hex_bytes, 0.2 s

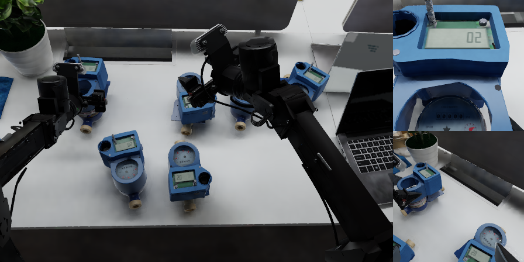R 21 548 462, -65 45 61, 70 4 71, 81. L -285 754 547, 4 58 82, 100 0 -5, 87. Camera 871, 4 87 50, 100 -4 0

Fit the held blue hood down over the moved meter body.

8008008008008008001467CE80182B8008008003F8
